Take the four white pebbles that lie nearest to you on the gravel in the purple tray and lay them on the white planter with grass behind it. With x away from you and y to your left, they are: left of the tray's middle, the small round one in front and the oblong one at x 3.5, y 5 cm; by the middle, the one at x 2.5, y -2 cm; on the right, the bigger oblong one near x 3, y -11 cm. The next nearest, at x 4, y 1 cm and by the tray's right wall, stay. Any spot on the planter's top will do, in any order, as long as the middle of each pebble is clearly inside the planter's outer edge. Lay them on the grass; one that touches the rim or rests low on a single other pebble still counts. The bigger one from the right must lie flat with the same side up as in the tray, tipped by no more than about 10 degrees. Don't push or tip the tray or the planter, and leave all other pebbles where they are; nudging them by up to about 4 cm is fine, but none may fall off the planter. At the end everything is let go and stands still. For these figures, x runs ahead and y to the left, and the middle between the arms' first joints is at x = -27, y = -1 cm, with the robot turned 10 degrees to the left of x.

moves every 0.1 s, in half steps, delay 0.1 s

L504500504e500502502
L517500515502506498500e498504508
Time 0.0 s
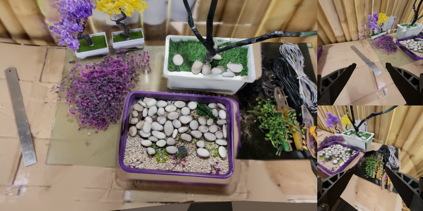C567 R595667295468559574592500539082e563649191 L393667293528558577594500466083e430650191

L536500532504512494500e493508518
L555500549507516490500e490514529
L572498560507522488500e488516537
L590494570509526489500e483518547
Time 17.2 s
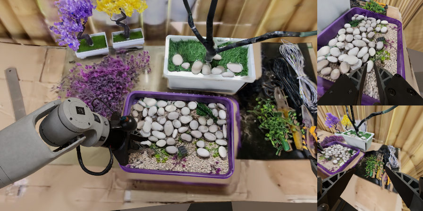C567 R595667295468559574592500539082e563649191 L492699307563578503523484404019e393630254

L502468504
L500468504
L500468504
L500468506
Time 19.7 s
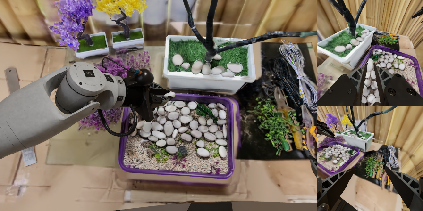C567 R595667295468559574592500539082e563649191 L513673346576557532542495409019e402623273

L542428631521478489500e552456563
L515468555508492498500e524478528
L503496512
L500504500
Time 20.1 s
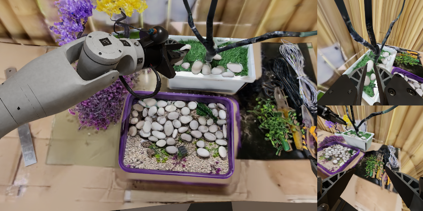C567 R595667295468559574592500539082e563649191 L519663363575550544550500414019e410617283

L498504500
L498504500
L498504500
L498504500
hold
L504510508
L509518515
L513520517
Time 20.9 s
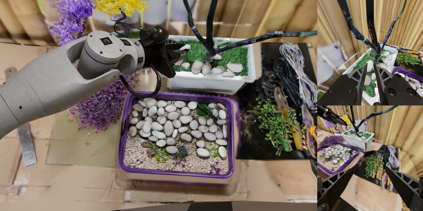C567 R595667295468559574592500539082e563649191 L519665364574550544551500414019e411617284

L515522515
L513524515
L513524515
L513524515
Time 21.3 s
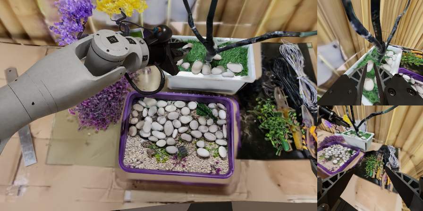C567 R595667295468559574592500539082e563649191 L521669368574550544551500414019e416618286

L513524515
L513524513
L513524513
L513524511
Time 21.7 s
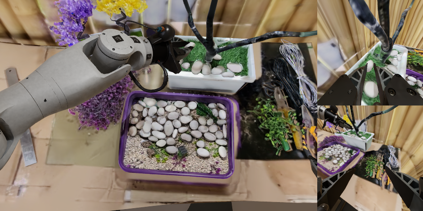C567 R595667295468559574592500539082e563649191 L523674372574550544551500414019e421620287

L513526511
L513528511
L513528511
L510524507
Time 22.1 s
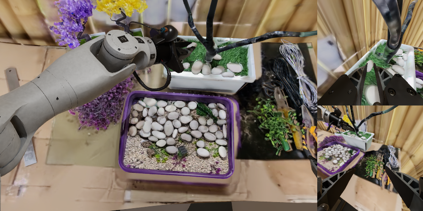C567 R595667295468559574592500539082e563649191 L525679374574550544551500414019e426621288

L508520502
L506516500
L504512498
L504506496500500498514
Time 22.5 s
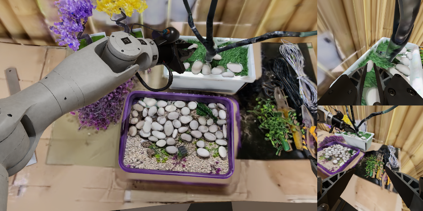C567 R595667295468559574592500539082e563649191 L526681375574550544551500414019e429622289

L502504496500500498509
L502502498500500500505
hold
hold
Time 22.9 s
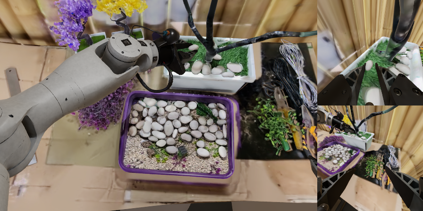C567 R595667295468559574592500539082e563649191 L526682375575550544551500414028e428623288

hold
L498494498
L498486496
L494478494
L490474493
L489474491500500500507
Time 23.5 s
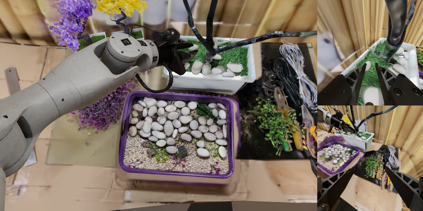C567 R595667295468559574592500539082e563649191 L526679373575550544551500414028e426622288

L489474491500500500507
L489474489502500498505
L489476489
L489478487
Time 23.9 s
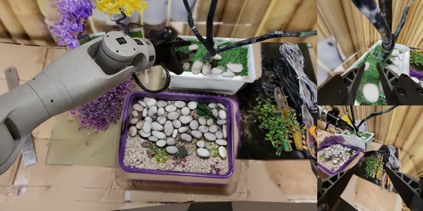C567 R595667295468559574592500539082e563649191 L524675371575550544550500414035e421620287

L489476485
L489476487
L487476487
L487478487
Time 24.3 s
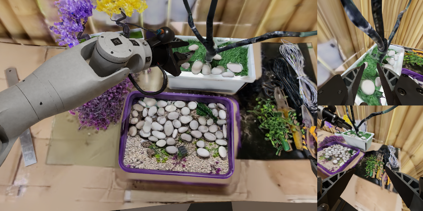C567 R595667295468559574592500539082e563649191 L522671368575550544550500414035e417619286

L487478485
L489478485
L489478485
L489476485
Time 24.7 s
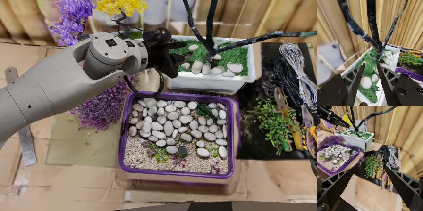C567 R595667295468559574592500539082e563649191 L520667364575550544550500414035e412618284

L487478485
L490486491
L496494500
hold
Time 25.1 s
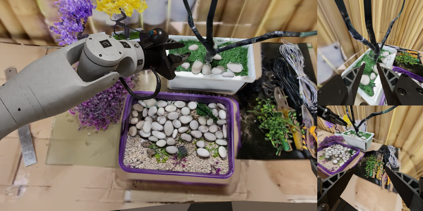C567 R595667295468559574592500539082e563649191 L519664362575550544550500414035e409617283

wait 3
L503502488498500502500e498496500
L513516457496500504500e492488500
L519540413494502508500e484480499
L514566371487502513500e478472497
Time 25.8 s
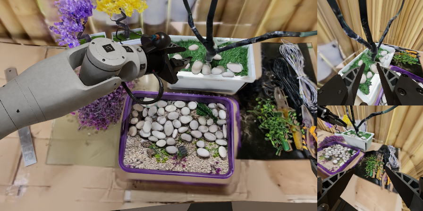C567 R595667295468559574592500539082e563649191 L521668354573553543551499414035e408615283

L494584339481500517500e472466494
L469594322475498521500e470462492
L441594318470494524500e471464490
L428578331472492524500e473468488
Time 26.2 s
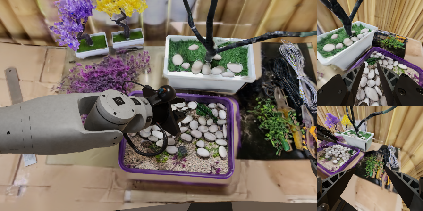C567 R595667295468559574592500539082e563649191 L515686320563569535555492417035e403609281

L432558362477492521500e479474491
L453532413485496513500e486484493
L478510465494498506500e492492496
L492502494
